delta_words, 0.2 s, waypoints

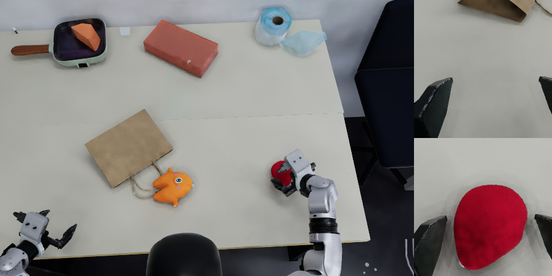R 219 958 357, -39 73 55, 83 2 56, 82. L -392 918 210, 33 56 76, 91 3 -41, 82. Camera 983, -1 90 44, 100 1 0

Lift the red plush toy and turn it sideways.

R left 2 down 6 away 2 tipright 1 close 40
